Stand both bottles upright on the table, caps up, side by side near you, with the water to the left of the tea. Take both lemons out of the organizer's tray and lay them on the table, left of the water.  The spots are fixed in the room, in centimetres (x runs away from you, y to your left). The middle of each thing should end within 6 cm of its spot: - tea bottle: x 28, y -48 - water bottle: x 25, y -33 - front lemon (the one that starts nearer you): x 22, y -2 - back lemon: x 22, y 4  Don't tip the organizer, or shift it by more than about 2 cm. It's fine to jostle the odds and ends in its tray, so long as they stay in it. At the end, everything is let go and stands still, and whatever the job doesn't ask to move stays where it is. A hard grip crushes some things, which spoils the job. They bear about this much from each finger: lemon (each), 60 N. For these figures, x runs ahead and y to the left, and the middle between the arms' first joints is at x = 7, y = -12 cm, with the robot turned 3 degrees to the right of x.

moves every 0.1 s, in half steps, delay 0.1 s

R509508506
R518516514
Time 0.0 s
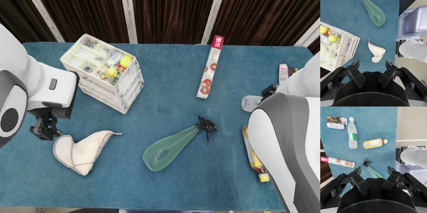C569 R566637288501600500492500400085e558553170 L440636295499600500492500400085e433553177

R545542533500500506500
R571566553501502509500
R601596571498502514500
R620618583497502518500
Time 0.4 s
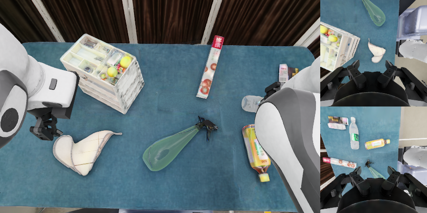C569 R573642293496600503491502400085e560550178 L440636295499600500492500400085e433553177

R627628592497502523500
R627630601498502527500
R628632606498502527500
R628632610498502525500
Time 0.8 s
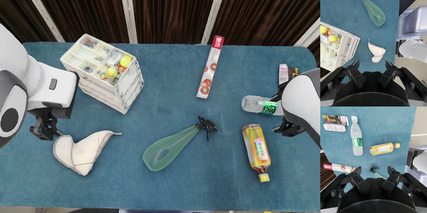C569 R588657303485599504489502401085e564546197 L440636295499600500492500400085e433553177

R625636611497500523500
R625640613498500521500
R612636606500498517500
R602632595498498514500
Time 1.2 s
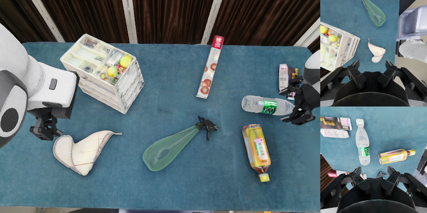C569 R605674316472596505486502401085e570548227 L440636295499600500492500400085e433553177

R574608573497498512500
R547582554497496512500
R522548537498496510500
R507522525501496509500
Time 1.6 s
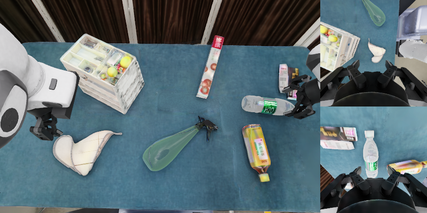C569 R617690326469595504486500401085e575558249 L440636295499600500492500400085e433553177

R500506515501498507500
R496500509501498507500
R496500505501498507500
R497502503501498507500
